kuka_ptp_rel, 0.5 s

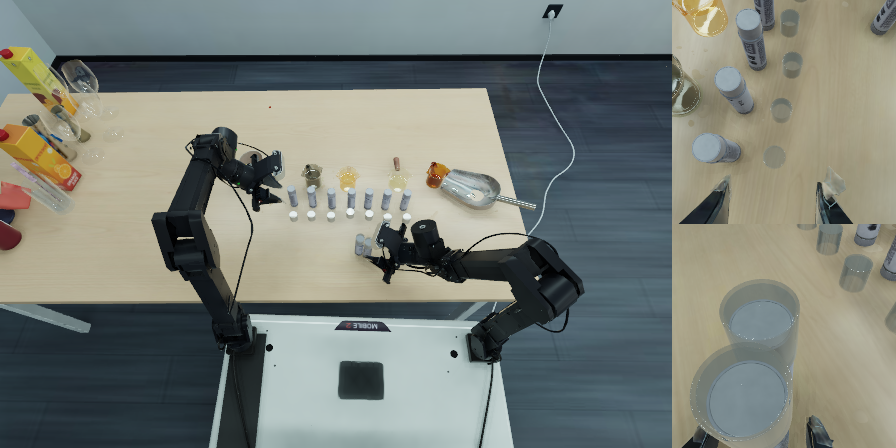R joints 35 89 26 28 -29 -21, 241 -26 43, 27 81 -52, 95 -33 -2, 45. L joints 4 102 89 -73 39 85, 354 226 153, 8 -63 -77, -99 -16 3, 43. Camera -159 45 957, 47 3 -88, 3 -100 -1

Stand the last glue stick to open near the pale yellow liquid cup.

R: PTP_REL {A1 0.02, A2 0.19, A3 0.21, A4 -0.14, A5 -0.13, A6 -0.27}
R: GRIP(0.0)
L: PTP_REL {A1 -9.70, A2 -0.17, A3 0.42, A4 4.86, A5 -1.97, A6 -9.07}
L: GRIP(44.4)
